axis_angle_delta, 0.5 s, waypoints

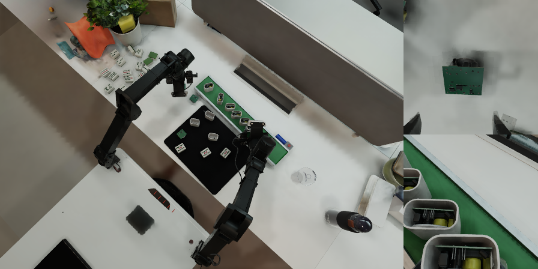R 563 -108 77, 60 53 -60, 67 -74 2, 46. L 526 315 66, 15 8 -98, -69 72 -5, 54. Camera 208 -118 1071, 18 16 -97, 68 -74 0

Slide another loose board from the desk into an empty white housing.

right position: 0.4 -0.1 -0.1; rotation: -0.14 -0.61 -0.78 0.9; gripper: 3.5
left position: -0.1 0.0 -0.3; rotation: -0.54 0.74 -0.41 0.7; gripper: 5.4
